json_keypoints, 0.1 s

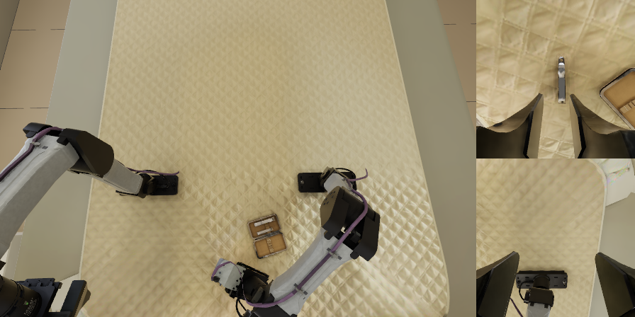R 273 -356 320, 47 -2 -88, 1 -100 2, 87. L 294 21 56, -20 -41 -89, -89 46 -2, 30. Camera 131 -2 852, -26 0 -97, 2 100 0
{"right": {"points": [216.2, -353.9, 426.1, 272.6, -302.5, 319.1, 273.6, -409.5, 321.7]}, "left": {"points": [317.0, 70.0, 163.3, 271.3, 32.8, 55.8, 315.7, 9.6, 56.6]}}

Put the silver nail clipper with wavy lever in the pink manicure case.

{"right": {"points": [216.1, -353.9, 426.1, 272.5, -302.5, 319.2, 273.5, -409.5, 321.8]}, "left": {"points": [315.8, 73.2, 154.5, 265.8, 35.3, 49.0, 311.5, 11.4, 48.5]}}
